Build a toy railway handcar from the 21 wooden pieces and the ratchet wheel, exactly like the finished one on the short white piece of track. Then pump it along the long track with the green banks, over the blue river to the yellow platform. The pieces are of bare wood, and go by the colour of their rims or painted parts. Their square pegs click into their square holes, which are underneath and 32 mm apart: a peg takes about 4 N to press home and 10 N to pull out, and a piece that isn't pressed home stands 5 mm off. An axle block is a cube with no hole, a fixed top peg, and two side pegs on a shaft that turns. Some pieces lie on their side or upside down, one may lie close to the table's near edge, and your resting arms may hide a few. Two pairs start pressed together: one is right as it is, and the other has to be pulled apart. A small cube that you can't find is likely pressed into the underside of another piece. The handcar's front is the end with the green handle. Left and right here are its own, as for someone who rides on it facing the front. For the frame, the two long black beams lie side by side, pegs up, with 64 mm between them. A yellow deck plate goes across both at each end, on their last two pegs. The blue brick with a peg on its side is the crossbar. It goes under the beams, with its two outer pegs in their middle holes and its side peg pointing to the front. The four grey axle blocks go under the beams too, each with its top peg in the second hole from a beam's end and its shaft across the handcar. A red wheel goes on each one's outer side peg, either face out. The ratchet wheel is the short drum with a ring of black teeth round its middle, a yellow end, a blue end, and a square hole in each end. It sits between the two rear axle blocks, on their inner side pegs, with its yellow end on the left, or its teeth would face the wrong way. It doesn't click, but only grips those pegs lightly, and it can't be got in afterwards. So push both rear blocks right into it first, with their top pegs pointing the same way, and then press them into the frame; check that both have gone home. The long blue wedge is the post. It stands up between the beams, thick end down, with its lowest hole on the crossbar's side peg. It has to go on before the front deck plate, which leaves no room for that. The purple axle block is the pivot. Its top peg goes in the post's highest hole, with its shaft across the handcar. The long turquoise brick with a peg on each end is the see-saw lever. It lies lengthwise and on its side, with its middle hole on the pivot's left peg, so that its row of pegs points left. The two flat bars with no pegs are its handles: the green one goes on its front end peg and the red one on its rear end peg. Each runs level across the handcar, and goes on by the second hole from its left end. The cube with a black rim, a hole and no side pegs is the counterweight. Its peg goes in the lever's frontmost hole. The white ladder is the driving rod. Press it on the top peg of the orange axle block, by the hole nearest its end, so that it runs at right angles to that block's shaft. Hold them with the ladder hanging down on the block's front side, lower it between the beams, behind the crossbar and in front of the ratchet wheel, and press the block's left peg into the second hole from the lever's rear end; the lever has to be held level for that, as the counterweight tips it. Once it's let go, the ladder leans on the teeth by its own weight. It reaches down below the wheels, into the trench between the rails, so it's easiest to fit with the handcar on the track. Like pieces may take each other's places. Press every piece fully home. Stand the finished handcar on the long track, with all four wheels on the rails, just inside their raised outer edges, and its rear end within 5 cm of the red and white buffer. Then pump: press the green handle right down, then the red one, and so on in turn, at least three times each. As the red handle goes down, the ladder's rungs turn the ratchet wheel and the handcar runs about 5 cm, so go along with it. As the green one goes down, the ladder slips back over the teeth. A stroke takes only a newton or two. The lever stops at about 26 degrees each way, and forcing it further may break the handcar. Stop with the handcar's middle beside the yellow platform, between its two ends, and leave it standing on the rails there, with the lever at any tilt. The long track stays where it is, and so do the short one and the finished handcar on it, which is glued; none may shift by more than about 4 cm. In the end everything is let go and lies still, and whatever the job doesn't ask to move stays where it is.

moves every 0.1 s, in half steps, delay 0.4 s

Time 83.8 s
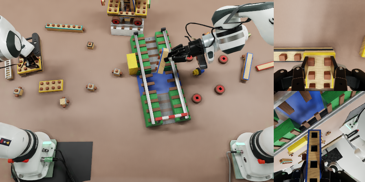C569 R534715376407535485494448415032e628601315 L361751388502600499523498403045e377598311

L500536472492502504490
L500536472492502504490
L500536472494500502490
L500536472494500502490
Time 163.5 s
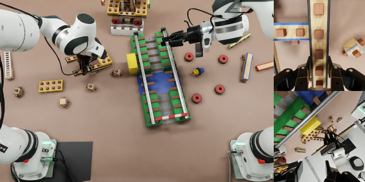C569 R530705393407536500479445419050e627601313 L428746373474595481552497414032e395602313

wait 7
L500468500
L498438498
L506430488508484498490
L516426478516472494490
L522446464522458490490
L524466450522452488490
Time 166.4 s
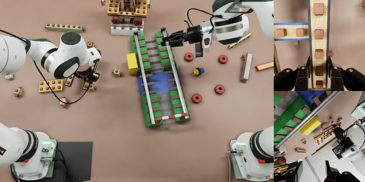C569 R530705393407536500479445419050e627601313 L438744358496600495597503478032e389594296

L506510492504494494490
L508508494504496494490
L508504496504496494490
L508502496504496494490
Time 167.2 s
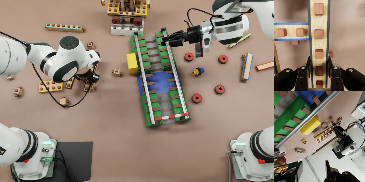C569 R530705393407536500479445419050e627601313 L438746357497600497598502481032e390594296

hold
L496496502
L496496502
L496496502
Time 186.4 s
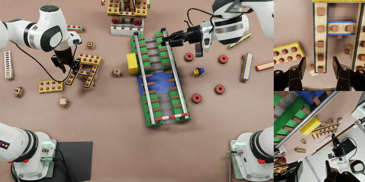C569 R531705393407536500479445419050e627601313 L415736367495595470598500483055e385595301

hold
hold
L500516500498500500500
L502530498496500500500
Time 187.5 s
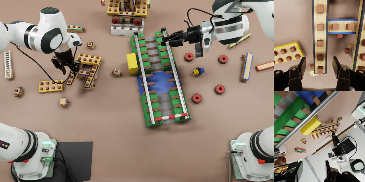C569 R531705393407536500479445419050e627601313 L414738365494595470598500482055e385595301

L504530500
L504530500
L506530498
L506528500
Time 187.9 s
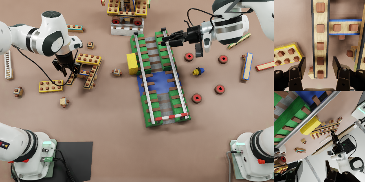C569 R531705393407536500479445419050e627601313 L414742364494595470598500482055e386596303

L506526500
L506522502
L506518502
L506516504
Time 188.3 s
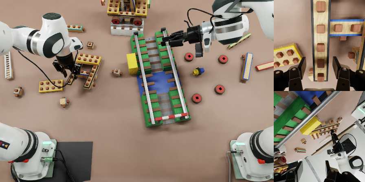C569 R531705393407536500479445419050e627601313 L414744364494595470598500482055e386596304

L506516504
L506516504
L506512504
L506506506
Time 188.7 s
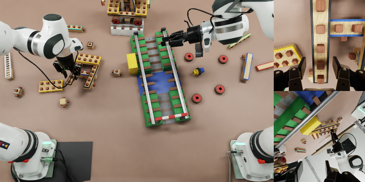C569 R531705393407536500479445419050e627601313 L414745363494595470598500482055e386596305

L506500506
L506496506
L504494502
L502496498
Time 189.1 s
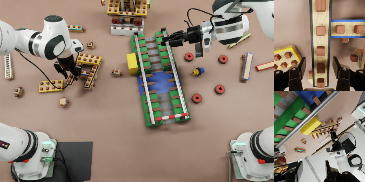C569 R531705393407536500479445419050e627601313 L414747363494595469598500482055e387597306

L500496496
L500496494
L498496494
L498496496
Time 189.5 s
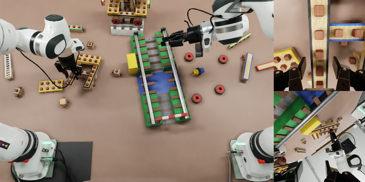C569 R531705393407536500479445419050e627601313 L415747364494595470598500482055e387598307

L498496496
L500498498
hold
hold
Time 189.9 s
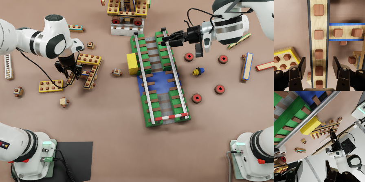C569 R531705393407536500479445419050e627601313 L415747364495595469598500482055e387598307

L500498500500500500460
L500498500500500500460
L500498500500500500460
L500498500500500500463
L500498500500500500468
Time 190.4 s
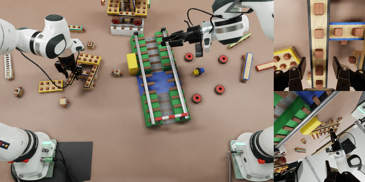C569 R531705393407536500479445419050e627601313 L415747364495595469598500482054e387598307

L500498500500500500468
L500498500500500500468
hold
hold
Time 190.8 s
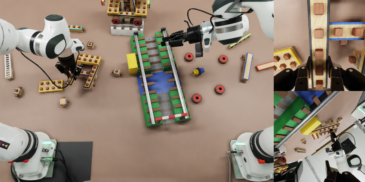C569 R531705393407536500479445419050e627601313 L415747364495595469598500482032e387598307

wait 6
L498482500
L498466500
L502446500500506498490
L506428504502510496490
L522436508504536486490
L538450510506558480490
L550474510508574474490
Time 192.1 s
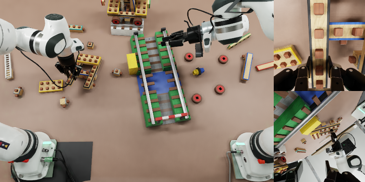C569 R531705393407536500479445419050e627601313 L415745363494594467598500482032e387597306

L558492508506582474490
L562504512506586474490
L564508516508588474490
L566512522508590474490
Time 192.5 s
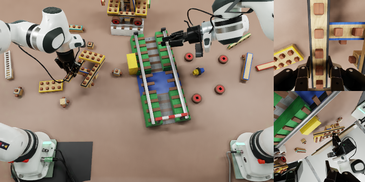C569 R531705393407536500479445419050e627601313 L418737365495595470593493463032e386595301

L566514524508590474490
L566518524508590476490
L568522526508590476490
L568524526506592478490
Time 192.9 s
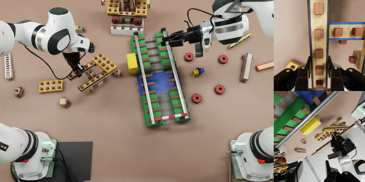C569 R531705393407536500479445419050e627601313 L426736365495596474565483426032e387595300

L568524526506592480490
L570524526508592482490
L570524528508592482490
L568524528508592484490
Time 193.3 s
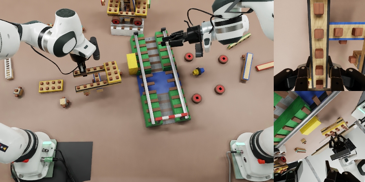C569 R531705393407536500479445419050e627601313 L435735366496598479521480404032e388595300

L564524528510594486490
L564524530510594488490
L566524528510594488490
L566524528510594490490
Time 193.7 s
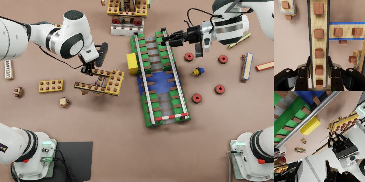C569 R531705393407536500479445419050e627601313 L444736368498599483473483405032e391596302

L568524528512596490490
L568524528512596490490
L568524526510596492490
L566524526510592492490
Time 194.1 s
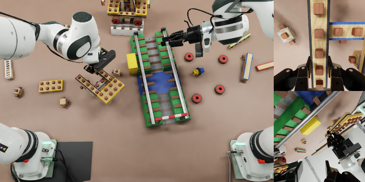C569 R531705393407536500479445419050e627601313 L453737370499599487431490429032e394598305

L566524526510590494490
L562526526510582494490
L558526526508576496490
L546536522506556496490
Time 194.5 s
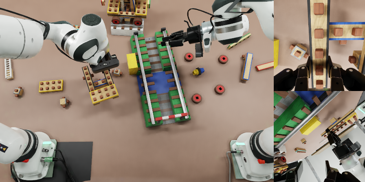C569 R531705393407536500479445419050e627601313 L461738371499600493405497470032e396600308

L536544520504540496490
L526550518504522496490
L518552516502512496490
L514540514502506498490
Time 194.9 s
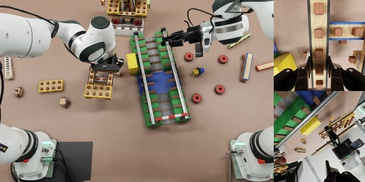C569 R531705393407536500479445419050e627601313 L469739373499600497401499512032e399602311

L512528514
L512518514
L512512514
L510512512
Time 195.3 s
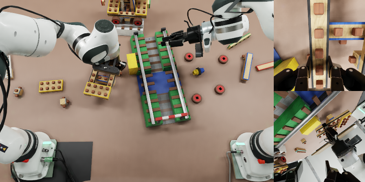C569 R531705393407536500479445419050e627601313 L471744374499600498403499523032e400604315

L510512510
L508512504
L506508502
L504504500
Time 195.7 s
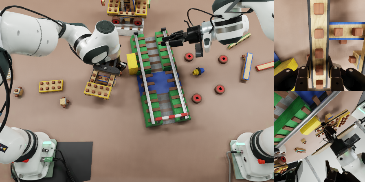C569 R531705393407536500479445419050e627601313 L471746374499600498403499525032e401605316

hold
L500496498
L498496498
L498496498
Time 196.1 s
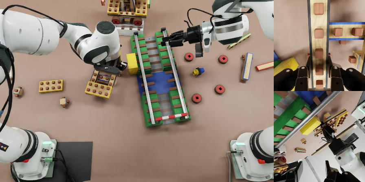C569 R531705393407536500479445419050e627601313 L472748376500600498403500525032e401606318

L496496498
L496496498
L496496498
L496496498
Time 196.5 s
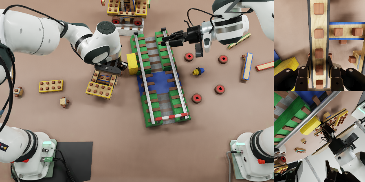C569 R531705393407536500479445419050e627601313 L473748376500600499403500525032e401607319

L496496498
L496498500
L494500500498504502490
L494502500
L494504500
L494506500
L494506500
L494508500
L494510500
L494510500
L494512500
L494514498
L494514498
L494516498
L494518498
L494520498
L494522498
L496520500
L496518500
L496516500
L496516502
L496516502
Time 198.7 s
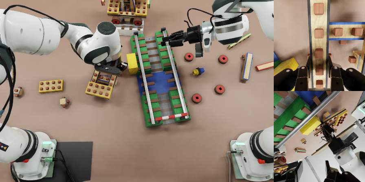C569 R530705393407536500479445419050e627601313 L473748375499600499403500526032e401607319

L498514502
L500510502
L502506502
L502506502
L502506502
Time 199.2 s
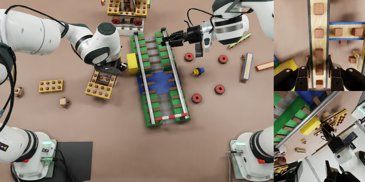C569 R530705393407536500479445419050e627601313 L472749375499600498403499526032e402607319

L502506502
L502506502
L502506502
L502506500
L502506500
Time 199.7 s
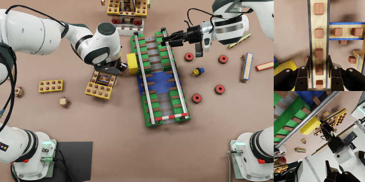C569 R530705393407536500479445419050e627601313 L472750375499600498403499526032e402608320

L500506498
L500506498
L498506498
hold
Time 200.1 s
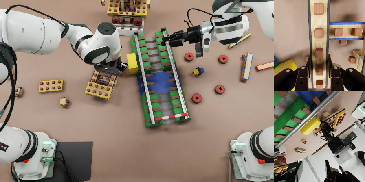C569 R530705393407536500479445419050e627601313 L472750376499600498404500526032e402608320

L502492500
L502486500
L502486500
L502494500
L500502500500498500490
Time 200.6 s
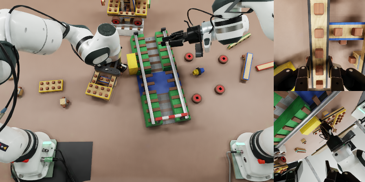C569 R530705393407536500479445419050e627601313 L472752375499600497403500526032e402609321

L494514490494498502490
L488524484490498504490
L486526482490498504490
L484532480488498508490
L482538476488498510490
L482538476490498510490
L482538476494498510490
L482538476496498508490
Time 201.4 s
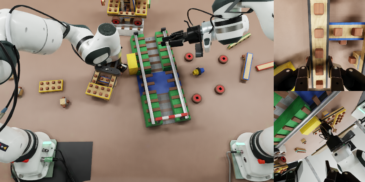C569 R530705393407536500479445419050e627601313 L472752375499600496403500526032e402609322

L482538476498498506490
L482538476500498502490
L480538476498498502490
L480538476494498500490
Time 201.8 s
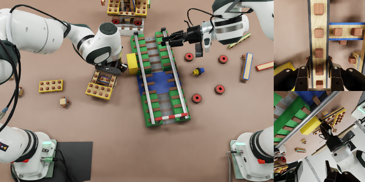C569 R530705393407536500479445419050e627601313 L472752375497600496404499526032e403609322

L482538476494498502490
L482538476494498502490
L486526482
L492516488498498500490
L492516488
L492516488
L492516488
L492516488
L492516488
L492516488
L492516488
L492516488
L492516488
L492516488
L492516488
L492516488
L492516488
L494510492
L496504496
L496504496500500500517
L496504496500500500517
L496504496500500500517
L496504496500500500510
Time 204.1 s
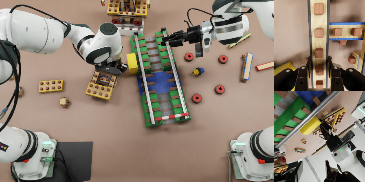C569 R530705393407536500479445419050e627601313 L472752375497600496404498526032e403609322

L496504496
L496504496
L496504496
L496504496
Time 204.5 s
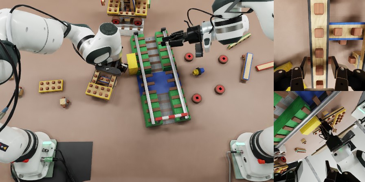C569 R530705393407536500479445419050e627601313 L472752375497600496404498526049e403609322

L498502496
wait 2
R524516494510494488517 L502480500
R548530488520490478517 L504460504
R584550480530480462516 L504438504
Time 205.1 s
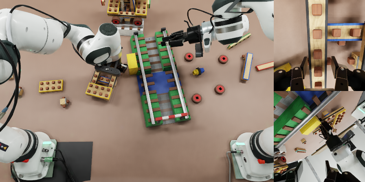C569 R530705393407536500479445419050e627601313 L471753375497600496404498527049e402609322

R610562470536474452500 L500416506
R636570462542466442500 L492380504498494502500
R650576458546460436500 L484350500496488502500
R660580452546452432500 L444370492490462506500
